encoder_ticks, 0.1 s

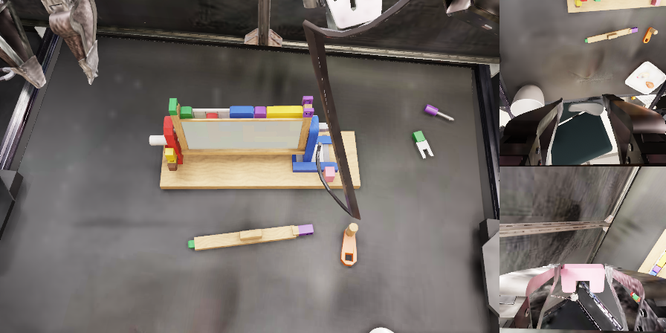R joints -13 4 -17 -38 77 142, 236 -51 377, 66 26 -71, -64 -32 -70, 52. L joints 26 -11 -7 -21 101 -76, 70 167 361, -30 -21 -93, 8 -98 20, 45. Camera -168 -42 699, 42 5 -90, 11 -99 -1
1901,2096,1850,1618,2924,3665,52,2344,1928,1964,1812,3202,1182,45

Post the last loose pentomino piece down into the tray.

1964,2151,1827,1505,2953,3628,11,2344,1928,1964,1812,3202,1182,46
